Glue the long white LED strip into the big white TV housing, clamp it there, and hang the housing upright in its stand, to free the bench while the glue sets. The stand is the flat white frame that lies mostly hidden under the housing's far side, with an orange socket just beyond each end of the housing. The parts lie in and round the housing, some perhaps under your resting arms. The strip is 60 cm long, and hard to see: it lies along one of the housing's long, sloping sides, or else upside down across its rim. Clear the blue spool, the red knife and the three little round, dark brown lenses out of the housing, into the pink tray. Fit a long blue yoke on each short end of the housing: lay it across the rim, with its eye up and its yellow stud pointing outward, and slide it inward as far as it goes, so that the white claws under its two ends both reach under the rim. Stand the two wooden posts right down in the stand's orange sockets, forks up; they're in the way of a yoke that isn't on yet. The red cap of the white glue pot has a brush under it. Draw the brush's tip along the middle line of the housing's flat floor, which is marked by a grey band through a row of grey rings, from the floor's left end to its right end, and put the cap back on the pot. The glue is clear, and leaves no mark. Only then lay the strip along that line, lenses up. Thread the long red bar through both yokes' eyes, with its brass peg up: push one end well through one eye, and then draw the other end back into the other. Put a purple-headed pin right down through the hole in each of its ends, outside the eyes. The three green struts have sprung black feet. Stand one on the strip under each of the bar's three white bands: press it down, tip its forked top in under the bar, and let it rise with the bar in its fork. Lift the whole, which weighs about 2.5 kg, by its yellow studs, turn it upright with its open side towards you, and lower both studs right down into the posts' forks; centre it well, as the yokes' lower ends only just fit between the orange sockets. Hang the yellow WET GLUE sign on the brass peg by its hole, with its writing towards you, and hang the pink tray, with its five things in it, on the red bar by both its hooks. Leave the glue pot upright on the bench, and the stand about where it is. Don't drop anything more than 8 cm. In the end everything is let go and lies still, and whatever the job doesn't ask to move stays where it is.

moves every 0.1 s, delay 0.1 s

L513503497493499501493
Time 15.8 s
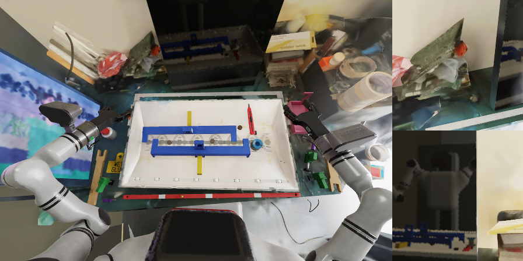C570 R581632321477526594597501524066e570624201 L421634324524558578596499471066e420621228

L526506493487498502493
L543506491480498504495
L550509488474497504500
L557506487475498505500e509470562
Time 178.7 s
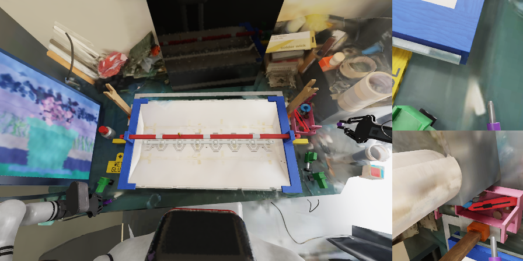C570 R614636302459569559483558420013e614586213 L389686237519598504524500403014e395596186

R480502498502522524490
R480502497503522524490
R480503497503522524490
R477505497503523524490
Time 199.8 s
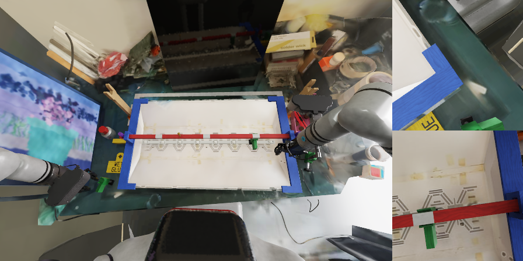C570 R577651276499600497598501482040e609579239 L391655255497600491449491415036e377562214

R557511464501511499500 L497501494501469502500
R553520465501510499500 L497501494501468503500
R543526470501508499500 L498500495501469503500
R535527476501507499500 L497500495502470503500
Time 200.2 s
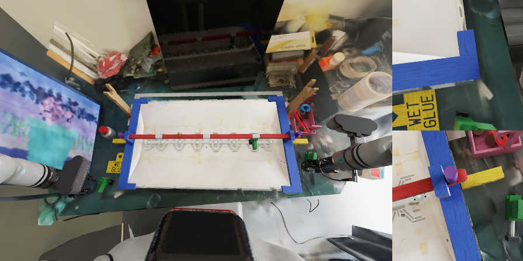C570 R595656265499600500596500472040e617578219 L390656253497600491488491401036e377562212

R523522484501505500500 L497500494502470503500e501506490
R516517488500504500500 L497500493501469503500e501508491
R507508495 L498502493500469502500
R502503498 L498502494501469503500
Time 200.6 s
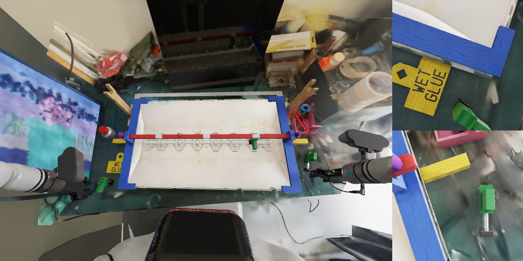C570 R604664259500600500594500466040e617580208 L389656251498600491539493408036e378563208

L497501494501469503500
L498501494501470502500
L497501494501470502500
L498501494501470503500
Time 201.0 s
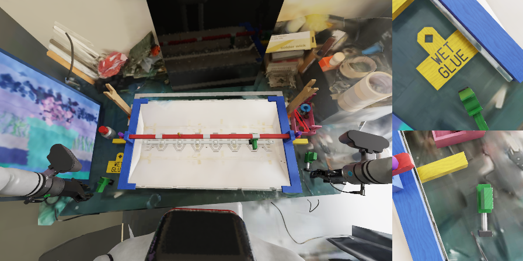C570 R604664259500600500594500466040e617580208 L388656248498600491576496435036e378564205

L498500495501475503500
L498500497501479502500
L498501498501484501500e501507494
L499501498501489501500e501507495
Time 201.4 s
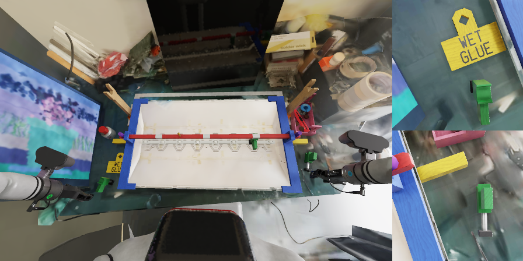C570 R604664259500600500594500466040e617580208 L387656247497600492593499463036e378564203

L500501498500494501500
hold
hold
hold
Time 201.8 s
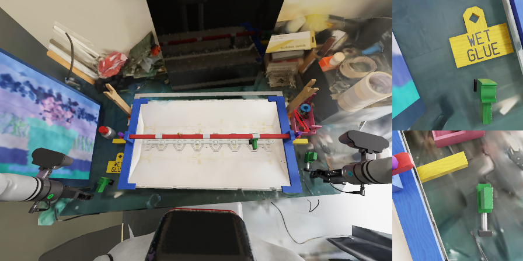C570 R604664259500600500594500466040e617580208 L387657246497600491595500468036e378566203

hold
L502509506
L504518512
L505523516
L505525517
